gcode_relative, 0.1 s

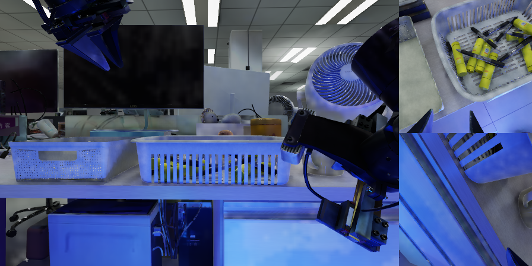R 283 -194 14, 83 9 -55, 51 -52 68, 88. L 347 143 213, 67 -30 -68, -44 -90 -3, 30. Camera -31 -9 103, 100 1 -2, 1 -100 0

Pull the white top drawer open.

T1 G91 G1 X3.4 Y12.7 Z-17.7 A-5.4 B0.0 C2.7 S87.8
T2 G91 G1 X15.1 Y-24.9 Z-3.4 A1.1 B2.2 C-1.8 S29.8
